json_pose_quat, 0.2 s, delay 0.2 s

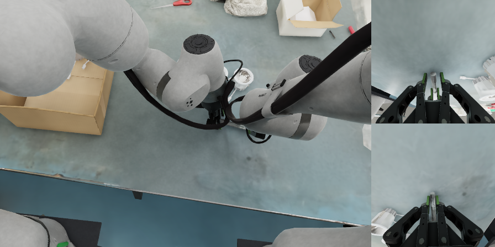R 404 -236 16, 1 10 -99, -99 13 0, 15. L 418 -131 16, -5 -30 -95, 99 -13 -1, 36. Camera 0 0 850, 42 -3 -91, 10 -99 8
{"right": {"position": [0.404, -0.236, 0.016], "rotation": [0.037, -0.658, 0.752, 0.035], "gripper": 0.015}, "left": {"position": [0.418, -0.131, 0.016], "rotation": [0.101, 0.743, 0.651, -0.119], "gripper": 0.036}}

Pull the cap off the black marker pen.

{"right": {"rotation": [0.037, -0.658, 0.752, 0.036], "gripper": 0.000}, "left": {"position": [0.417, -0.130, 0.016], "gripper": 0.000}}
